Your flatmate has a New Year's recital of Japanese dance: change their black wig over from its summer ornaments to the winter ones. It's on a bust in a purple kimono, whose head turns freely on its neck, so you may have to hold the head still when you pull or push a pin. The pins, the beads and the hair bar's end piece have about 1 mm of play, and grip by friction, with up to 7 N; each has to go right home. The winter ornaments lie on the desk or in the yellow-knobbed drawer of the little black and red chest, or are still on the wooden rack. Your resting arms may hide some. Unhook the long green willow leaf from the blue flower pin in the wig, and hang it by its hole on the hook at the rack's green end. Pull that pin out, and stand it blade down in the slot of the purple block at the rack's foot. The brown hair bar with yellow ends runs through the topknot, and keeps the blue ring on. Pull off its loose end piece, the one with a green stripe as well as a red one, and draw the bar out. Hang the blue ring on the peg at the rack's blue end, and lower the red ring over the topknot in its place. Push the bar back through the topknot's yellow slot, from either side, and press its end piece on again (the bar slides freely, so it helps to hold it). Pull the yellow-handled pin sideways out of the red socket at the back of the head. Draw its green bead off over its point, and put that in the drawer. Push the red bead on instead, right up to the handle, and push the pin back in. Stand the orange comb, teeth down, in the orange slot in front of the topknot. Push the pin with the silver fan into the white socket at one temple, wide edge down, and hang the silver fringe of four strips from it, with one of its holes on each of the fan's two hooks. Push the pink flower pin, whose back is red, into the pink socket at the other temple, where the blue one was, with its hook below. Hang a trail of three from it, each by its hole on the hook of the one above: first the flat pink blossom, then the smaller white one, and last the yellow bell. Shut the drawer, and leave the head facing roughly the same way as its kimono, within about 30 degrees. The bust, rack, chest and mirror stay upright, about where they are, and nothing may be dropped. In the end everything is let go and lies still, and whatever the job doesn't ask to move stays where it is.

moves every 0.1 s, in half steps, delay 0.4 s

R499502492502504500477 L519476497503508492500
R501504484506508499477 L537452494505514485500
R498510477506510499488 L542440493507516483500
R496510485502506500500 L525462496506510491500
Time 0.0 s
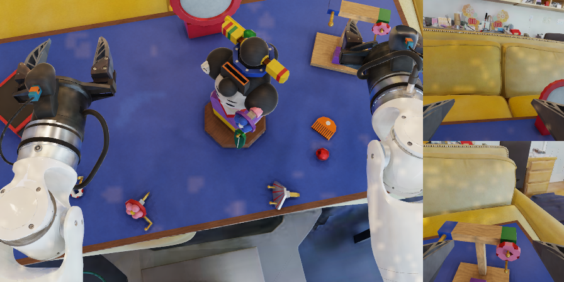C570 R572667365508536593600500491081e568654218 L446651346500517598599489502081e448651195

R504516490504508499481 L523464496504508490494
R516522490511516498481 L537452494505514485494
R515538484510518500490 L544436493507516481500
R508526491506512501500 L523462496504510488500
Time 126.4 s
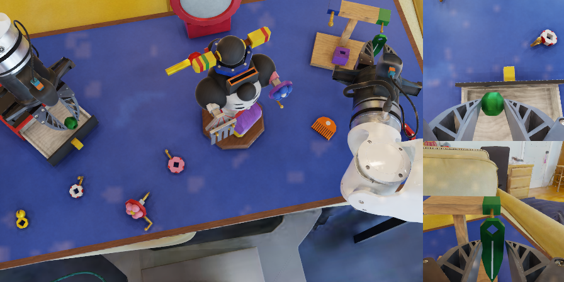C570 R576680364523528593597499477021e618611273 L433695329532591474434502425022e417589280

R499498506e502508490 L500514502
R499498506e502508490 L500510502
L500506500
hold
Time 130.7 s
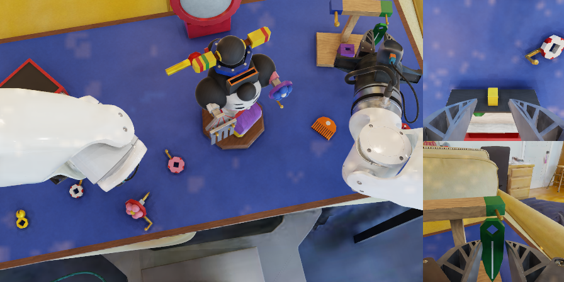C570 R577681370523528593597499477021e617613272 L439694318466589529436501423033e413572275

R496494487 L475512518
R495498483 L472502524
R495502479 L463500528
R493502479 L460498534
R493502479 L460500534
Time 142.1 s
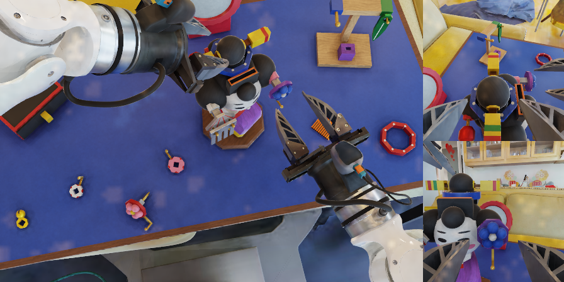C570 R532665325451501587587500549049e625609256 L501643339567564537549500413053e398577256

L519520509500500498500
L517522507
L511518506
L511514506
L511512506
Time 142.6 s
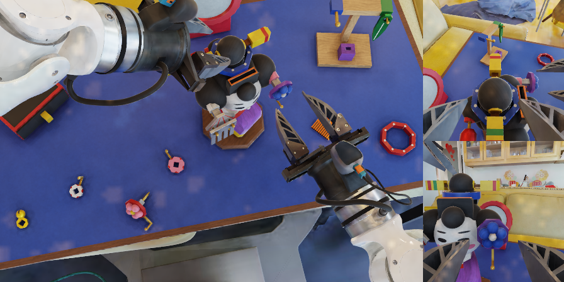C570 R532665325451501587587500549049e625609256 L503644340567564537549500413053e399577258

L508508503
L508508503
L510510504
L510512504
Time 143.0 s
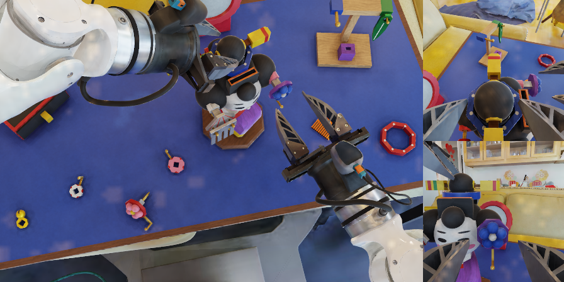C570 R532665325451501587587500549049e625609256 L505647341567564537549500413053e401578261

L508510503
L504506503498500500460
L500502500498500500460
L500502500500500500460
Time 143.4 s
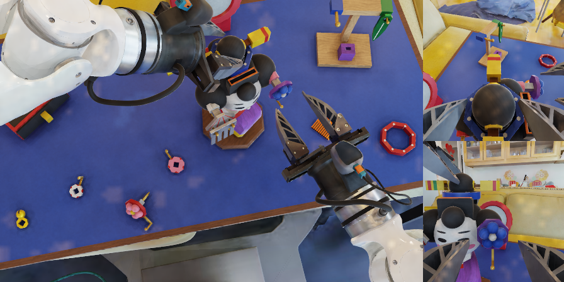C570 R532665325451501587587500549049e625609256 L507649342567564537549499413053e402579263

L500502500500500500460
L500502500500500500460
hold
hold
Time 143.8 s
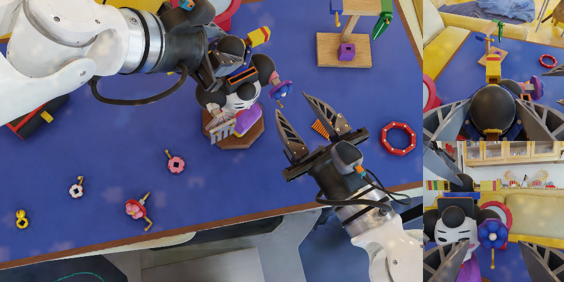C570 R532665325451501587587500549049e625610256 L508650342568564537549499413045e403579264

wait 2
R494500513
R486500524
R486498522502502500500
R489498516
R491500515
R491498515
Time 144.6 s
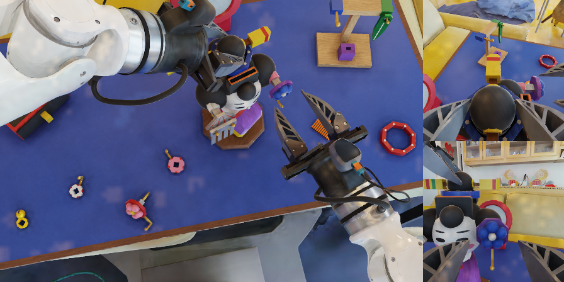C570 R531665327452502588588500548049e625610256 L508650342568564537549499413045e403579264

R495500507
R495500507
R494500511
R492498513
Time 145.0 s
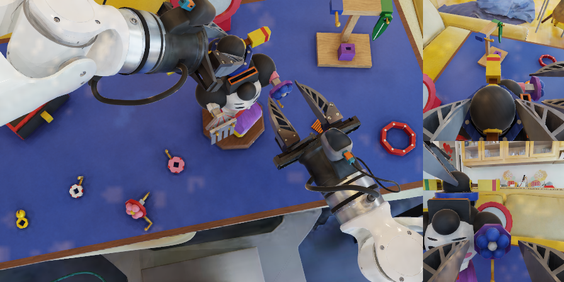C570 R529665331453501588588500547049e624612258 L508650342568564537549499413045e403579264

R494498509
R497500504500500500460
R500500500500500500460
R498500500500500500461
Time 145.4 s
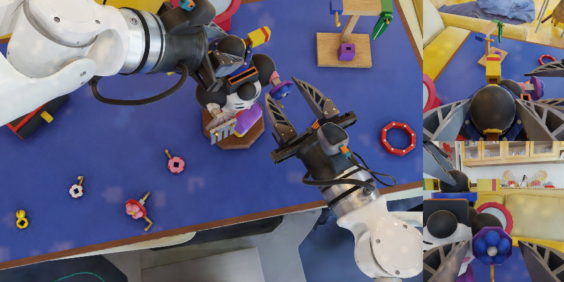C570 R528665333453501588588500547049e623613258 L508650342568564537549499413045e403579264

R498500500500500500461
R500500500500498500461
hold
hold
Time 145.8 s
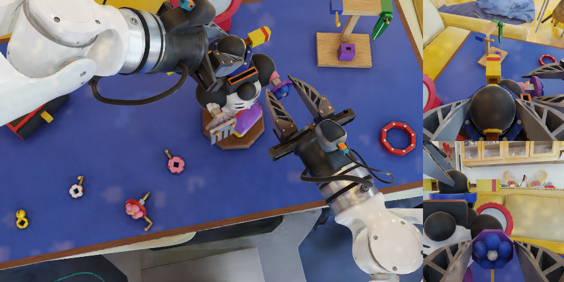C570 R527665334453501588588500547039e623614259 L508650342568564537549499413045e403579264

hold
hold
R503500492
R507500485
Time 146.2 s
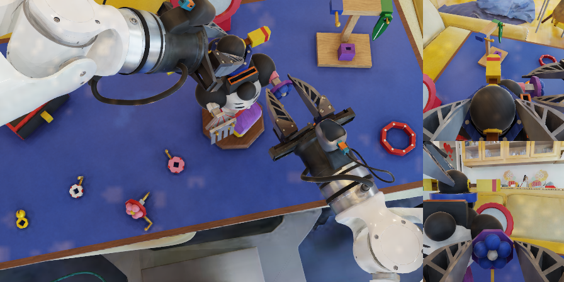C570 R527665334452501588588500548039e623613259 L508650342568564537549499413045e403579264

R509500481
R510500479
R510500479
R509502481
R506502489
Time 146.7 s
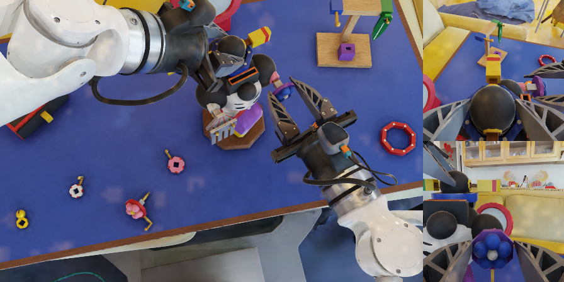C570 R528665332452501588588499548039e623613258 L508650342568564537548499412045e403579264

R506502489
R506500487
R507502485
R507502485
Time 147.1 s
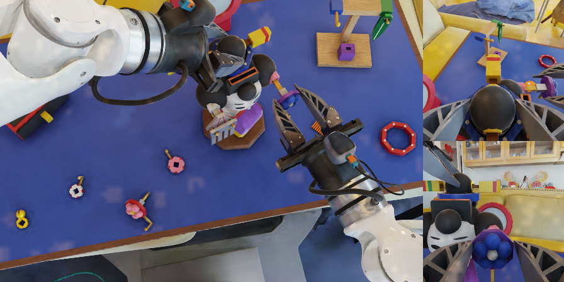C570 R530665329452501588588499548039e624611257 L508650342568564537548499412045e403579264

R506502487
R505502493
R503502496
hold
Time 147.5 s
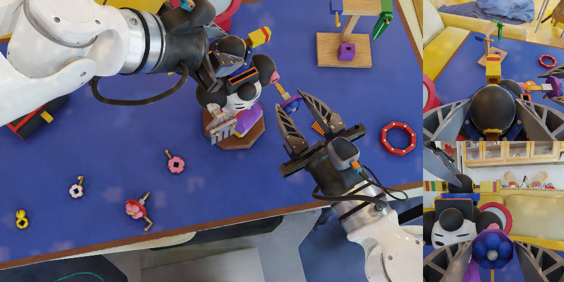C570 R531664327452501588588499548039e625610256 L508650342568564537548499412045e403579264

hold
L498500500500500500514
L498500500500500500510
L498500500500500500508
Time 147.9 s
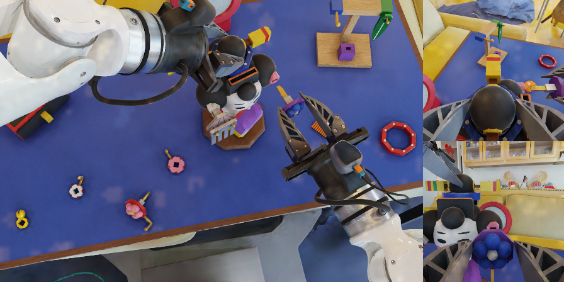C570 R531665326452501588588500548039e625610256 L508650342568564537548499412045e403579264

hold
hold
hold
R498498498497486495490
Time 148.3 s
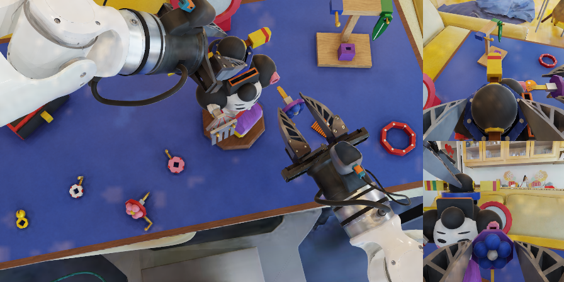C570 R532665325452501588588500548039e625609256 L508650342568564537548499412054e403579264

R497498493495470491490
R503492496496466489490 L492490497
R503494496496464489490 L485484491
R500490498496464489490 L478464484500504502500
R502490500496466487490 L476448476499508504500
R502490500498470489490 L487434482501512508491
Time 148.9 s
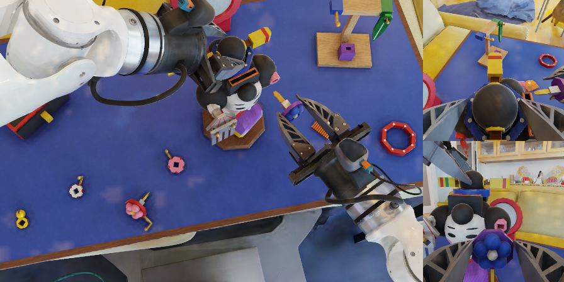C570 R531665324440506580580498560039e628602255 L507650342568564537548499413054e402579263

R502492502499476494490 L499432482500518510491
R502494502499478494490 L506426487500520510495
R501496504499488496490 L503456494501510506500
R499492504499484494490 L503460484500512510492
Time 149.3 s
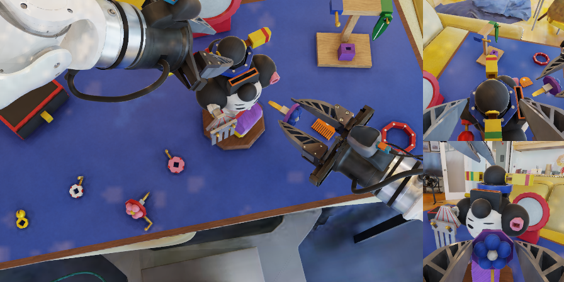C570 R530664321422515560560496580039e630591253 L503642338567566533545499411052e400576258

R495492493497472491490 L500454464495522515492
R499488504499480494490 L504452474500520512500
R481482493499480494490 L500490465500514512492
R460474475497474493490 L497522443495516515492
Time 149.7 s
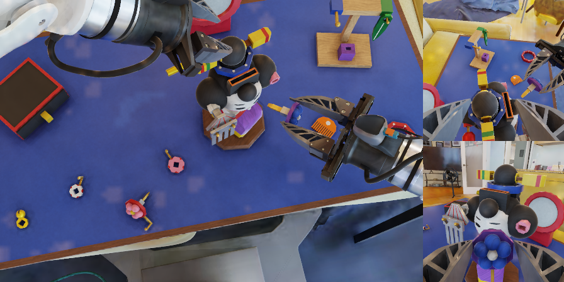C570 R530664321414519548548496588039e630588252 L503630335566571525534501406044e401569258

R459468479499478496490 L500526441495516515500e507476495
R457468477499480496490 L498534449496512513494e505480495
R450468471497476493490 L499546447496512512495
R448464471499476496490 L499550447496510512500
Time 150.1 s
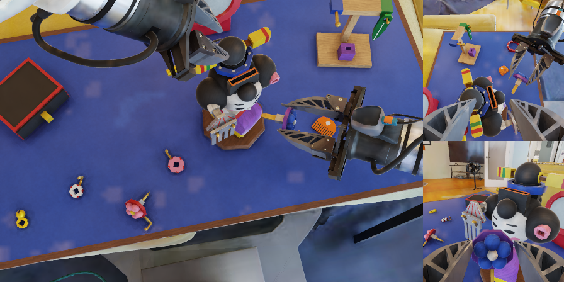C570 R527662318409526531531496595039e630587252 L503625327562577515521502402034e404563259

R464472484500486498490 L498532465499506508500
R472478485498488498490 L497526471499506506494
R472480483498488498490 L498526473497506506494
R474480488500490498490 L498526473497504506500
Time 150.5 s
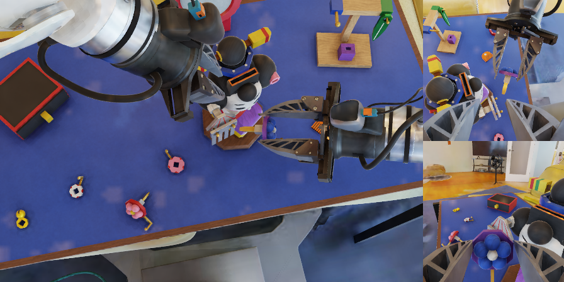C570 R518657311406531515515498599039e630588253 L503632316555583508512501401027e404561258

R478484488500490498490 L500522478499504504500
R481484491500492500490 L499518480499504504500
R485488493500494500490 L499514484e504488499
R487490494500494500490 L498514488498502502500e506488501
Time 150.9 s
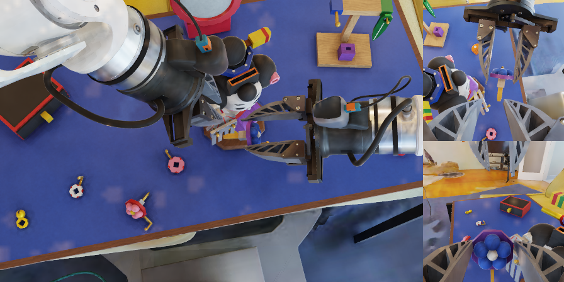C570 R513654308406534506506499600039e630589254 L502638310552585505508501400022e404561258

R487490494500494500490 L500514488497504504500
R488490496500494500490 L500512488
R489488494500494500490 L500510488499502504500
R492492499 L499508492
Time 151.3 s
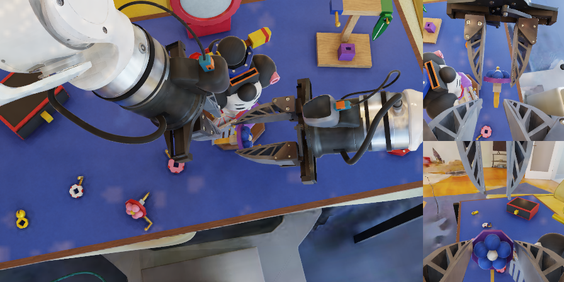C570 R510652306406535501501499600039e629591256 L502641307550587504506500400022e404560257

R496494501 L501504496
R498496500
R498496502
R498496502
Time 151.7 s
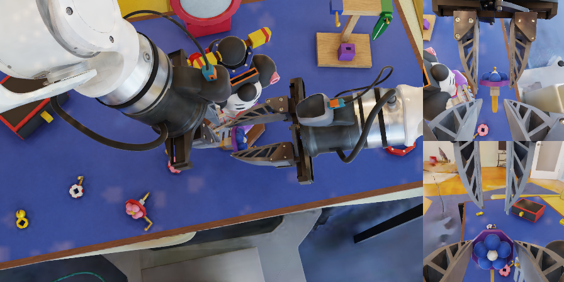C570 R508651305406535497497500600039e629592257 L502643305548588502505500400022e405560258

R498496502
hold
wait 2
L504514499
L510524500498500498500
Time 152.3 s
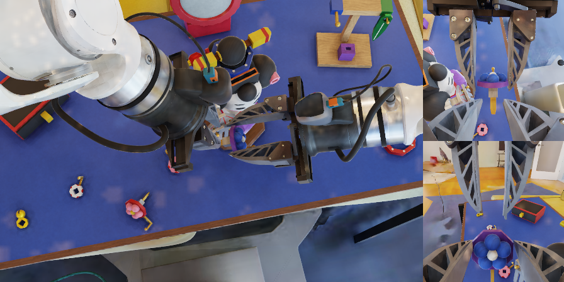C570 R507650305406535497497500600039e629592257 L502643305548588502505500400022e405560258

L511522498
L508518501
L508514501
L508514499
L504508501
L504508501
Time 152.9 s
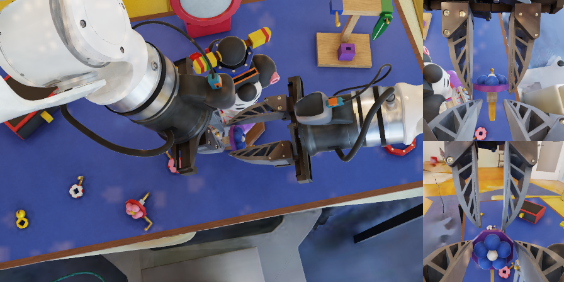C570 R507650305406535497497500600039e629592258 L503647304548587501505499400022e405561260

L506510501
L508514501
L506510501
L502504500500500500478
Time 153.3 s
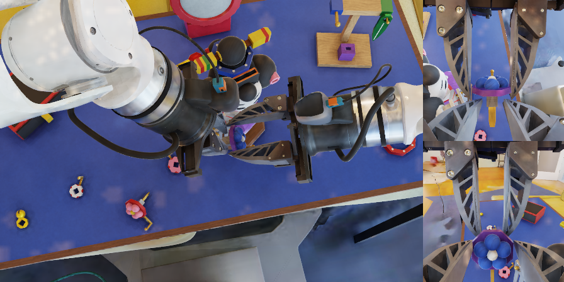C570 R507650305406535497497500600039e629592258 L504649304548587501505499400022e406562262

L500500500500500500478
L500500500500500500489
L500500500500500500489
L500500500500500500489
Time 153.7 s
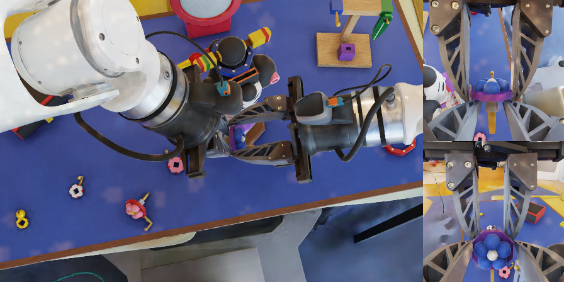C570 R507650305406535497497500600039e629592258 L506651305548587501505499400017e407562263

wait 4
R500500500500500500515
R500500500500500500515
R500500500500500500513
hold
hold
hold
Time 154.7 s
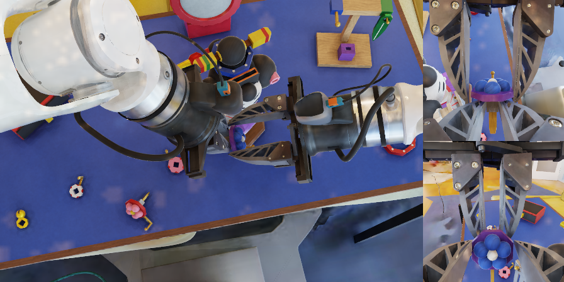C570 R507650305406535497497500600046e629592258 L506651305548587501505499400011e407562263

hold
R500500500498500514500 L502500500500500486490
R500498500497500528500 L502502500501500472490
R507512497495500530500 L498506498499498467490
R506512499495498530500 L501506496499498467490
R504512499495498530500 L500506498499498467490
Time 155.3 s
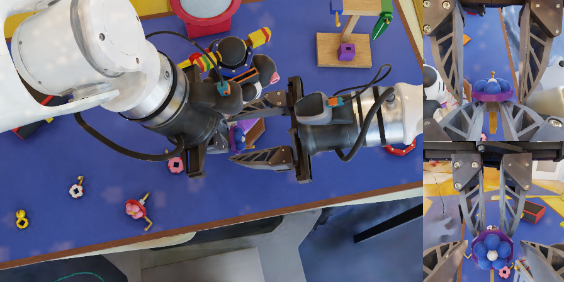C570 R507649305406533497496499600053e629593258 L506651305550586502504499400011e406563262

R504510501495500530500 L498506500499498467490
R504512501495500515500 L496504501499498482490
R504512501 L496504501
R502504500
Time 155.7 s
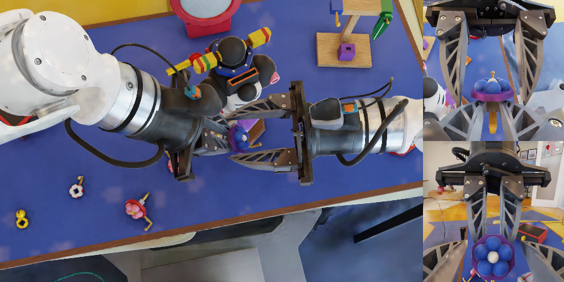C570 R507648305401509495495499600053e627599260 L507651305569572502504499400011e399571255

hold
hold
hold
hold
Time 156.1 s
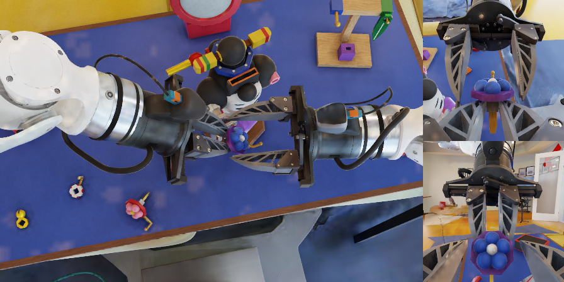C570 R507649305400499495495501600053e625603262 L507652305577564503505498400011e397576252

R502502498499502494493
R502502500500502490493
R500498500501500494460
R500496502502500500460
R500498500502500500461
R500498500500500500461
R500498500500500500461
hold
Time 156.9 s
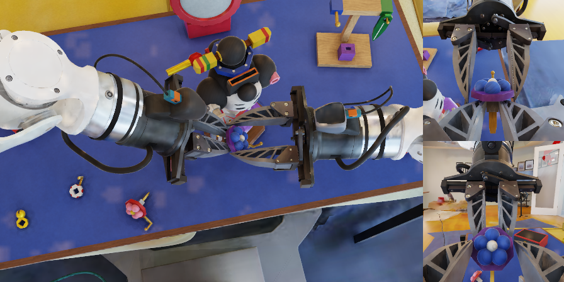C570 R507650305400503496496502600039e626602262 L507652305577564503505498400011e397576252

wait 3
L500502500500500500514
L500502500500500500510
L500500500500500500507
hold
hold
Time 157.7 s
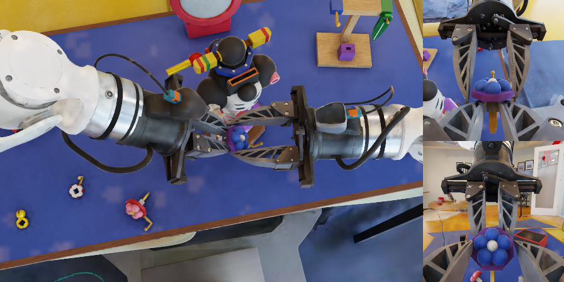C570 R507650305400503496496501600039e626602261 L507652305577564503505498400012e397576252

hold
L492492499
L484486497
L472478499
L465472500
R511502508497510495490 L461470526502490498500
